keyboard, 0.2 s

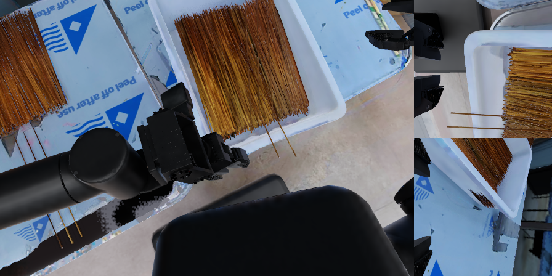R 412 636 431, -67 59 45, 58 4 82, 82. L 53 618 57, 42 91 -6, 85 -37 37, 23. Camera 823, 0 98 20, 100 0 0

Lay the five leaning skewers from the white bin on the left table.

L> d25 f1 w11
